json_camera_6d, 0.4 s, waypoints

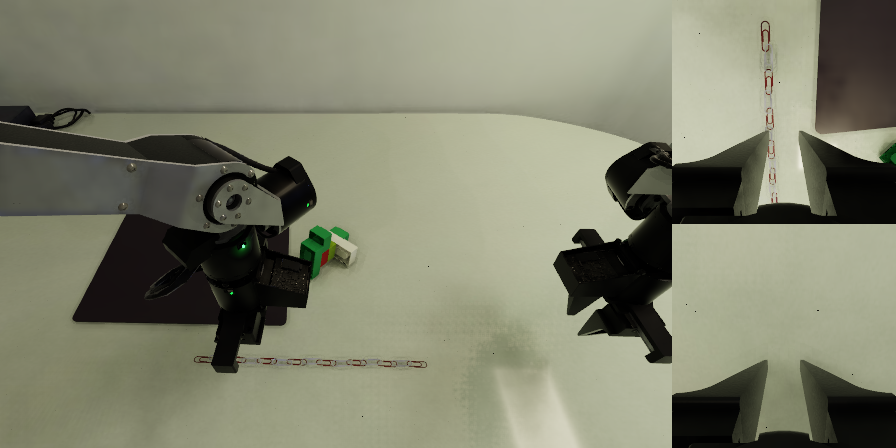R 325 128 436, -1 69 73, -2 73 -69, 28. L -104 135 427, -1 70 72, 4 -72 70, 25. Camera 469, 1 -69 -72
{"right": {"position": [0.325, 0.128, 0.436], "rotation": [1.000, 0.019, -0.008, -0.019, 0.725, -0.688], "gripper": 0.028}, "left": {"position": [-0.104, 0.135, 0.427], "rotation": [-0.999, -0.036, 0.019, 0.039, -0.717, 0.696], "gripper": 0.025}}

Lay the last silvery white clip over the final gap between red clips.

{"right": {"position": [0.325, 0.128, 0.436], "rotation": [1.000, 0.018, -0.009, -0.019, 0.724, -0.689], "gripper": 0.028}, "left": {"position": [-0.254, 0.121, 0.438], "rotation": [-1.000, -0.013, 0.003, 0.012, -0.723, 0.691], "gripper": 0.028}}
